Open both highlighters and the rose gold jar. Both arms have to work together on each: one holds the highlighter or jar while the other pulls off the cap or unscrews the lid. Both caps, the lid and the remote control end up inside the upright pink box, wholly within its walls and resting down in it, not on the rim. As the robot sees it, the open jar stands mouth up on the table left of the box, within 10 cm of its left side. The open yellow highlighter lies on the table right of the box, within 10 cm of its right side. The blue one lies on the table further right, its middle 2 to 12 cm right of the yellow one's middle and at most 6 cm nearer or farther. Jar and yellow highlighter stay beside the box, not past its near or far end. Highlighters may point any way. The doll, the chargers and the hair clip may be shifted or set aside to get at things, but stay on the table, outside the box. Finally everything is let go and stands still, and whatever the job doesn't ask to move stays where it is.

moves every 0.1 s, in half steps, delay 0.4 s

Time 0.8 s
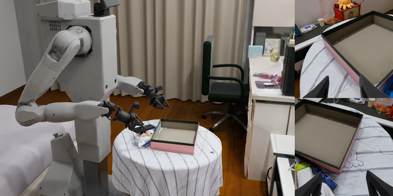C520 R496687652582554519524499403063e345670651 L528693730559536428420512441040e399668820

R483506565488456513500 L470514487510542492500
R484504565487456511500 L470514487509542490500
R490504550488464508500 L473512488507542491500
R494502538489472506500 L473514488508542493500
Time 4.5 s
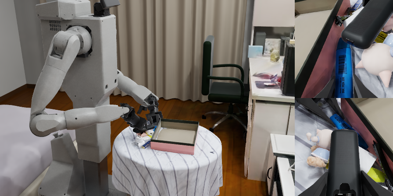C520 R496708692547572551574499433045e369673628 L513718714508543410403524503023e426668829

R538412493501494497490 L500496511
R574422487503490497490 L499494522
R616454468502488493490 L500494530
R632476467504486492490 L500494532
R641492466506482494490e638504484 L494478525
R648494470506480494490e647498489 L490464520
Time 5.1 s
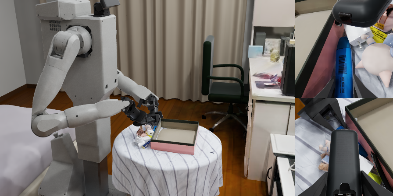C520 R502695692544571555577501436045e378674625 L513718715508543410403524503023e426668830

R657490471508480493490e654492493 L483448512
R662490467506480494490e659484495 L479444507
R668494465506480494490e661478501 L478442503
R668500465506480494490e664472509 L478444503
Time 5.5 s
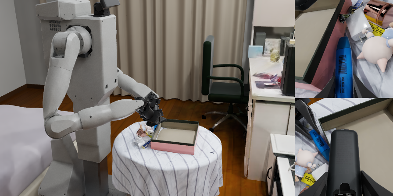C520 R522695685541569560583500444045e397674622 L513713720509543410403525502023e425665834

R627496477506484494490e626476509 L486470503
R604530483504488494490e600482518 L486474503
R579566485503492497490 L486466503
R537582498 L484464503
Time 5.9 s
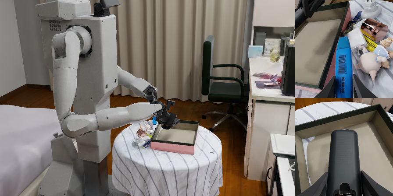C520 R543697681536566566588500452045e417672622 L510701720509542410403525502023e423662838

R506588506 L486464503
R497562510 L488474502
R500542506 L491480503
R501518504 L492488503
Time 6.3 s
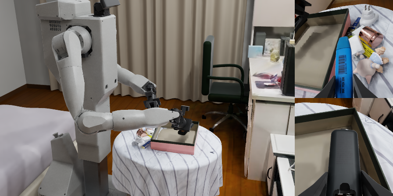C520 R557706677534564569590499456045e430670625 L509696720509543410403525502023e422660840

R503504503 L496496501
R503498503 L496502501
R503498503 L496502501
hold
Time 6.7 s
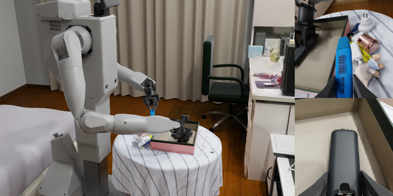C520 R555717679532564570591500458045e430671628 L508691720509543410403525502023e422659841

hold
hold
R500500500500500500514 L509500484500498500490
R500500500500500500513 L520500467
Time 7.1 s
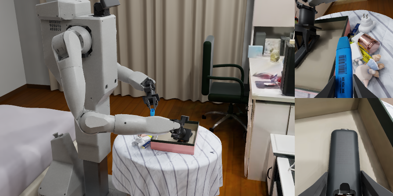C520 R555717679532564570591500458045e430671628 L508691720509543410403525502023e422658842

R500500500500500500513 L533496450497494499490
L546492444497492497490
R497462497498498501500 L549496441499490498490
R492428496497496499500 L548496437499492498490
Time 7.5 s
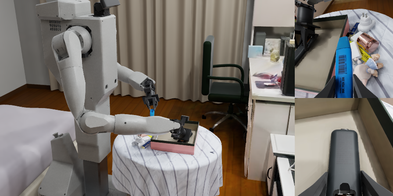C520 R555717679532564570591500458055e430671628 L507692718508543410403523503023e423660840

R471402478489482500500 L550492438497492499490
R454398453482472502500 L550492438497492499490
R442404431473468503488 L546494444499492498490
R440406432473466501488 L539494448497494499490
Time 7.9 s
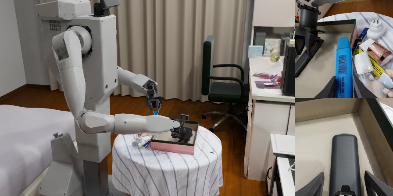C520 R554711682531563571592500460057e430670625 L514692707512543411403524498023e429667831

R433424447473464501494 L534494457497494499490
R429444459475464502500 L531498462
R441466470480472503500 L525498468500496500490
R452478479484478501500 L524498471
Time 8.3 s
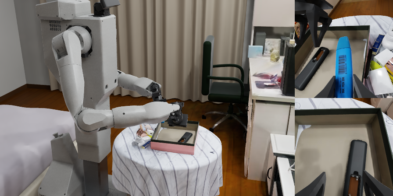C520 R543691673514573567598498482045e431662612 L522691696516543411403524494023e435674821

R474492486492488501500 L515496482
R488498491e498482482 L507498491
R498500494e500486487 L504500499
R501498491
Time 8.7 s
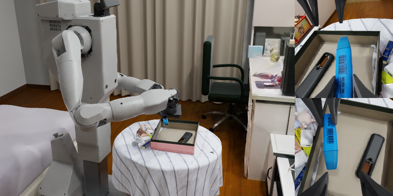C520 R531683668499582557600499504045e431654601 L527691689518543411403524492023e439676814

R501498491
R502498493
R500500494
hold
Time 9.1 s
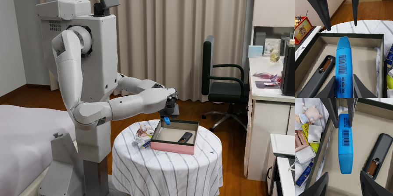C520 R529684669497583556600500506045e430652599 L528690689518542411403524492023e440677813

hold
hold
hold
R502524518500496500500
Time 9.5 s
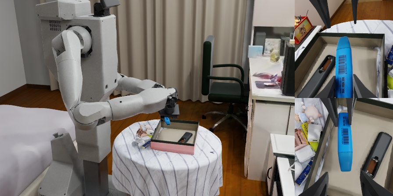C520 R529683668497583556600499506045e430652599 L528690689519542411403524491023e440677813

R504548535500490500500
R503552539500492500500
R500540542e513506514
R498518526e507498502
R499506504
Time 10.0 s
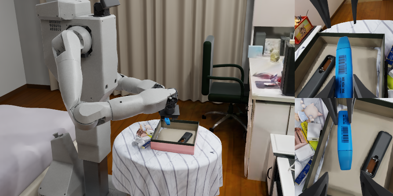C520 R530687667496583555600499507045e431652600 L528691689519542411403524491023e440677813

R505496496500500500460
R505496496500500500460
R500500500500500500469
R500500500500500500475
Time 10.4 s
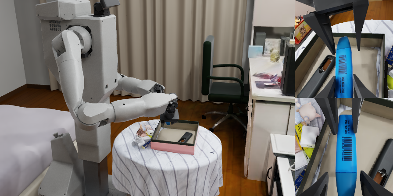C520 R529693675495583556599500510045e433654602 L528691689519542411403524491023e440677813

R498500501500500500475
R499500503500500500475
R500500494 L498500518
R501500485 L496500537
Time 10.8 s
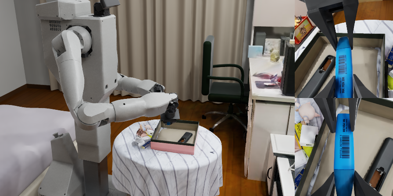C520 R530693674495583556600499510026e433653602 L528690689519542411403524491023e439677813

R502500480 L494504549
R504504469 L497508558
R503502473 L492504551
R500500483e500482483 L487498547
R502498487e502482482 L488500544
R505496483 L490502544
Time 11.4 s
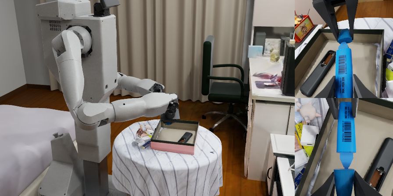C520 R530692672495583556600499510026e433653601 L529692697520543412403524490023e437675818

R504530492491500499490 L491500524
R504560501482500498490 L494498506
R502582506480500498490 L496496499
R501588510483500500490 L499494498
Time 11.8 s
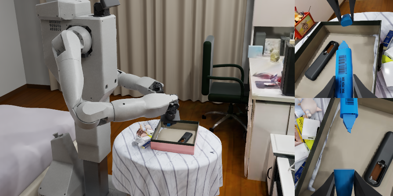C520 R530693669494583555599500510026e432651599 L527692706520543412403524490023e434672824

R502576512491500499490 L499496498
R499566509 L499496498
R496550506 L499496498
R497536503
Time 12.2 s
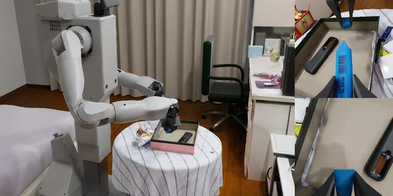C520 R532706666497590544600499510026e433652600 L527693707520544412403524490023e433671826

R498518507
R499506509
R500502506
R499502504
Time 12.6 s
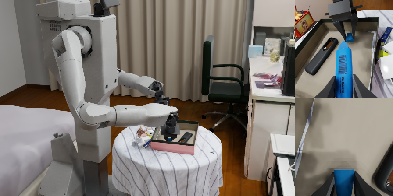C520 R531717667496590543600500509026e433654603 L527692707520544412403524490023e433671826

R499502504
R499502504
R499502504
hold
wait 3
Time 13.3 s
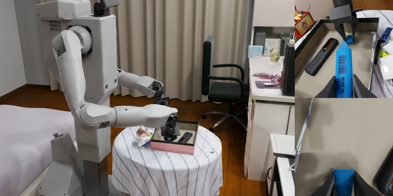C520 R531717667497590543600499509026e433655604 L527692707520543412403524490023e433671826

R500500500500500500514
R500500500500500500513
R500500500500500500512
hold
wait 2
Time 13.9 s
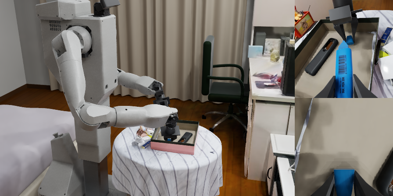C520 R531717668497590543600499509036e433655604 L527692707520543412403524490023e433671826

hold
R500466500
R499430498
R499394496509498501513
R505374485517500500513
R507394495516504499507 L502500476
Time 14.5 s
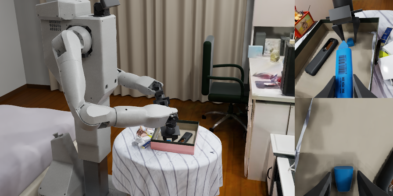C520 R531717668496590543600499510037e433654603 L527692707520543412403524490023e433671826

R496424520515502501500 L504500450
R487468555510498503500 L510496437
R484498575 L514496438
R488506574 L515500452
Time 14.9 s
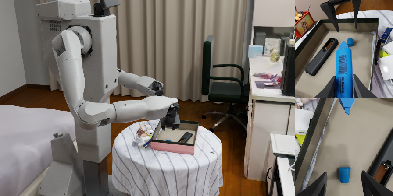C520 R532695668497585552600498509049e434652601 L526692706519543412403524491023e434672824

R489504561 L511500464
R495502529 L509500482
R500498511 L505504496
R502498499500502500460 L504504501
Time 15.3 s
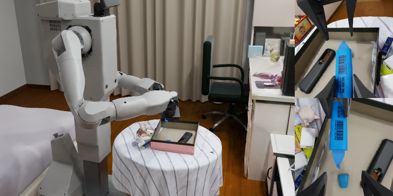C520 R529691680495583555599500510049e435652601 L526691693518542411403524492023e437675818

R501498497500502500460 L503506501
R501498497500500500465 L503506503
R501498497500500500474 L501504502
R501498497500500500474 L501504502
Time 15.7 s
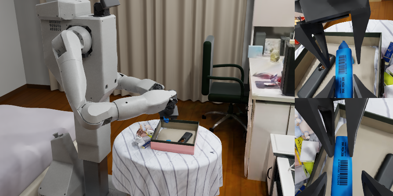C520 R529692685494583556599500511035e436654604 L527690691518542411403524492023e439676815

R499498498500500500474 L501504502
L500504500
hold
hold
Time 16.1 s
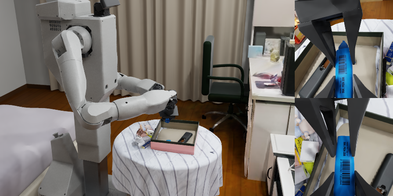C520 R529692685494583556599500511027e436654604 L528690691519542411403524491023e439676815

hold
hold
L501502502500498500522
L501502502500498500522
L500500500500500500519
L499496498
L502494499
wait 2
R502502463500498500490 L497498516
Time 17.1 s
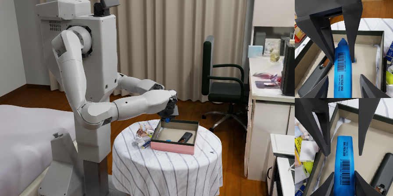C520 R529692684494583556599500510027e436654604 L528691691519543412403524491043e439676815

R504502427499494498490 L494498532
R495508387499482498490 L477504538510496503511
R488510369501472496490 L458506532515494507511
R487510365500466494490 L446502517518492509506
R484508370500464494490e489450451 L446504508520492510500
R484508374502464493490e494446453 L444508503520492510500
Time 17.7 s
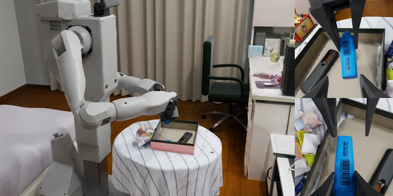C520 R528693674491582556598499518027e434651600 L528691696521544413403524489048e437675817

R486504367500464494490 L449510505518492511500
R486510367500464494490 L455514505518492509500
R486516376502464493490 L455520505518494509500
R491550406502474495490e511468482 L463516502515494505500
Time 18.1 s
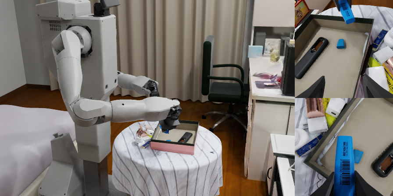C520 R523695650479582554589493544027e431644592 L517693698522558421403518487053e432673821

R494582434501482497490e518478492 L470514504512496504500
R496588463498492501490 L475512502510496505500
R506576487 L480508503508496504500e482504489
R506558513 L490502501e481506488
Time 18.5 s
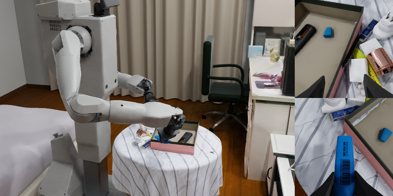C520 R520700626471582548575489565027e430638587 L508697699522568430402514484053e429673821

R501546516e520500510 L492500496
R499526509e515490499 L497498497
R502506495
R500500500 L500500500
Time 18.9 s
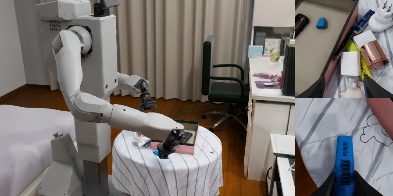C520 R520716621469583547574489567027e433637588 L504699700522573435403514482053e427673821

R500500500
hold
hold
hold
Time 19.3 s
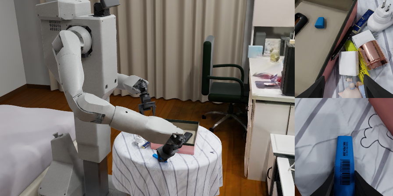C520 R519719622469583547573490567027e434638588 L504699700522573435403514482053e426673820

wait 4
R500500500501500502514 L500530483500502500500
R500500500501500502512 L501562466501506502500
R500500500500500500511 L500570464501506504500
Re507482491 L510556473
R500480500e504470482 L513536483e493512473
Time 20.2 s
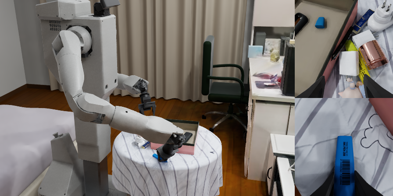C520 R519719622469583547573490567027e434638588 L504700699522573435403513482053e426674819

R503456501 L507526485e489510474
R504434499 L502524487
R503424490 L503528490
R506416492 L502518495
